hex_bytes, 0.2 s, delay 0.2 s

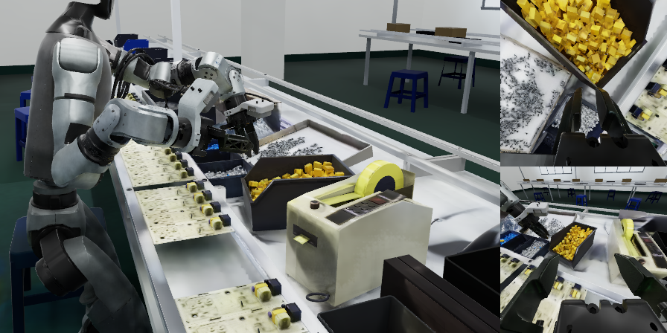R -33 234 814, 70 30 64, 67 4 -74, 82. L 4 336 1077, 32 91 -27, -65 1 -76, 19. Camera 467, 0 33 95, 100 0 0

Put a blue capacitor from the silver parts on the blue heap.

8008008008008008000007497D682D7D977184BC6A
